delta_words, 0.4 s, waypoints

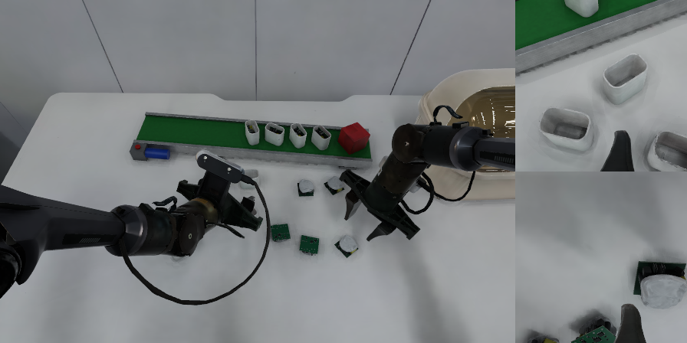R 209 604 300, -19 97 -13, 64 2 -77, 51. L -45 565 344, 33 65 68, 88 4 -46, 61. Camera 677, 0 82 58, 100 0 0

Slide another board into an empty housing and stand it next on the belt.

R left 2 down 10 near 4 tipnear 4 cw 3 open 1 L right 4 down 20 near 22 tipaway 5 ccw 1 tipright 4 open 1
